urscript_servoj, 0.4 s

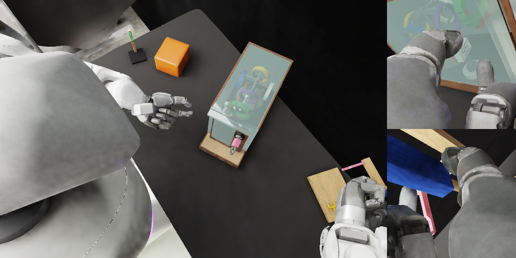R joints 40 -59 60 82 138 -28 10, 592 -411 273, 92 -35 -18, -36 -93 -1, 37, tips -51 -69 197, -47 -114 196, -23 -75 100, -5 -78 94, 15 -85 83. L joints 32 -59 32 115 38 -32 0, 412 91 175, 71 -70 7, -12 -22 -97, 25, tips -42 80 195, -40 113 194, -17 76 102, 2 79 96, 21 80 84. Camera 180 -208 948, 24 29 -93, 77 -64 0
servoj([0.6897, -1.0385, 1.0399, 1.4342, 2.4024, -0.4814, 0.1741]) # right
rq_move(155) # right
set_thumb([-0.051, -0.069, 0.197]) # right
set_index([-0.047, -0.114, 0.196]) # right
set_middle([-0.023, -0.075, 0.100]) # right
set_ring([-0.005, -0.078, 0.094]) # right
set_little([0.015, -0.085, 0.083]) # right
servoj([0.5646, -1.0228, 0.5499, 2.0067, 0.6634, -0.5543, 0.0074]) # left
rq_move(188) # left
set_thumb([-0.042, 0.080, 0.195]) # left
set_index([-0.040, 0.113, 0.194]) # left
set_middle([-0.017, 0.076, 0.102]) # left
set_ring([0.002, 0.079, 0.096]) # left
set_little([0.021, 0.080, 0.084]) # left

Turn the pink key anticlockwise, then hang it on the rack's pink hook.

servoj([0.4228, -1.1226, 1.1518, 1.6731, 2.2630, -0.3425, 0.0795]) # right
rq_move(148) # right
servoj([0.5646, -1.0230, 0.5499, 2.0090, 0.6644, -0.5546, 0.0072]) # left
rq_move(180) # left
set_thumb([-0.041, 0.081, 0.195]) # left
